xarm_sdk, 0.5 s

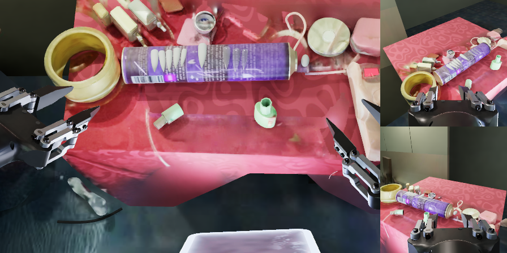R 548 -116 108, 82 46 -34, 49 -87 1, 48. L 563 200 120, 64 -41 -64, -58 -81 -6, 43. Camera 299 2 704, 37 10 -93, 4 -99 -10
right.set_servo_cartesian([547.9, -115.6, 108.3, 179.1, -70.1, 30.0])
right.set_gripper_position(450)
left.set_servo_cartesian([562.7, 199.9, 120.3, -175.1, -49.7, -39.3])
left.set_gripper_position(404)

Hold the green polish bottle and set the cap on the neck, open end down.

right.set_servo_cartesian([554.8, -76.8, 73.0, 179.3, -67.7, 40.1])
right.set_gripper_position(445)
left.set_servo_cartesian([572.3, 155.8, 84.7, -176.5, -36.7, -47.5])
left.set_gripper_position(400)
